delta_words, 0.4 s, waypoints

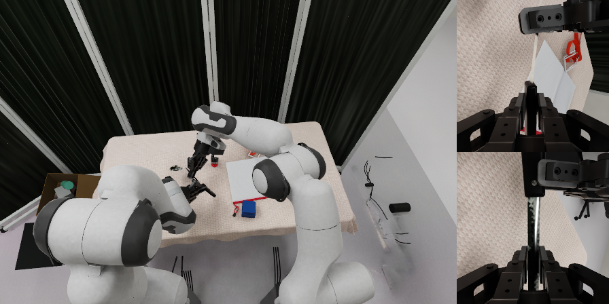R -160 1038 586, -40 65 -64, -44 -75 -49, 11. L -114 1031 513, 56 60 58, 40 -80 44, 13. Camera 1156, 0 83 56, 100 0 0

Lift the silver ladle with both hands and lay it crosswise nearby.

R right 12 up 6 near 10 tipnear 1 ccw 1 close 11 L right 13 up 5 near 9 tipnear 1 ccw 1 tipleft 1 close 13
